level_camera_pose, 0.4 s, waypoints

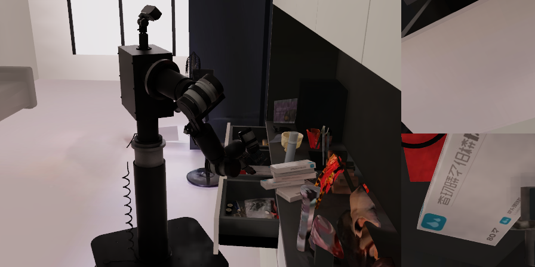R 285 907 1943, 61 76 -23, -46 10 -88, 54, tips -105 -52 140, -138 -145 127, -88 -136 135, -65 -154 128. L 57 904 2380, 73 30 61, 63 4 -77, 114, tips -112 41 144, -161 174 130, -135 196 130, -109 215 121. Base. Camera 821, 0 34 94, 100 0 0
R571727736561576477454510412054t500500500i500500500m500500500r500500500 L514726845573530561563504423114t500500500i500500500m500500500r500500500 B500500500

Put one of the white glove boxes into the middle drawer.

R573731736565573477454512412093t499503501i491488508m470462501r472462501
